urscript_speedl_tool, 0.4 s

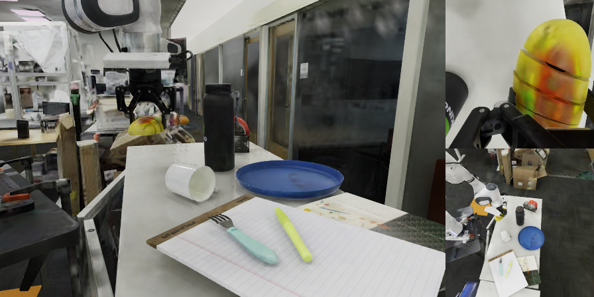R -184 116 766, -1 100 7, -100 -1 3, 74. Camera 238, 0 22 98, 100 0 0

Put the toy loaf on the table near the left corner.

speedl(in_tool([-0.117, 0.016, 0.037, 0.00, 0.01, -0.05]), a=5)
rq_move(158)
